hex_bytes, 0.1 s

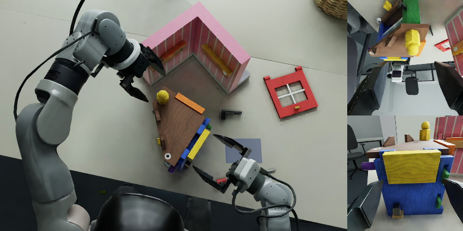R 73 820 128, -83 -1 55, 55 2 83, 79. L -42 720 253, 48 82 -30, 53 0 85, 60. Camera 936, 0 97 25, 100 0 0

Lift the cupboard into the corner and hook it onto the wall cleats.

8038057E08008008000A7800800800800800800429
